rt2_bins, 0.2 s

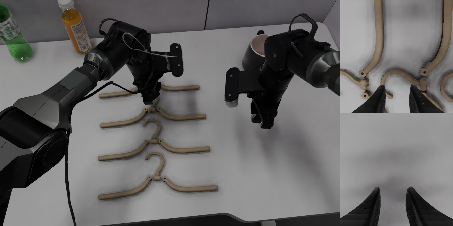R 327 -243 112, -1 0 -100, 98 -20 -1, 26. L 440 -7 75, 15 -17 -97, -99 1 -16, 25. Camera 6 -18 714, 49 -4 -87, -7 -100 0

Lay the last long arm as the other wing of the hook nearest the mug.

0 128 128 128 128 128 128 187 108 169 132 138 141 140 188
